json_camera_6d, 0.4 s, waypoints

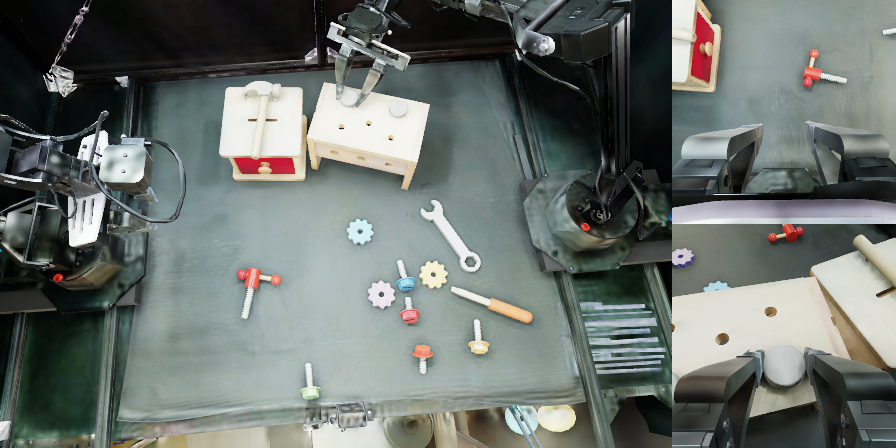R 25 -237 805, -38 86 33, -89 -44 12, 30. L -275 -17 635, 42 27 87, 8 94 -33, 36. Camera 825, 0 -33 -94
{"right": {"position": [0.025, -0.237, 0.805], "rotation": [-0.253, 0.245, -0.936, -0.888, -0.444, 0.124], "gripper": 0.030}, "left": {"position": [-0.275, -0.017, 0.635], "rotation": [0.904, -0.205, -0.375, 0.076, 0.940, -0.332], "gripper": 0.036}}

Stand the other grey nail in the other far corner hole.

{"right": {"position": [0.025, -0.239, 0.803], "rotation": [-0.267, 0.245, -0.932, -0.890, -0.434, 0.141], "gripper": 0.048}, "left": {"position": [-0.275, -0.018, 0.635], "rotation": [0.904, -0.212, -0.370, 0.085, 0.940, -0.331], "gripper": 0.036}}
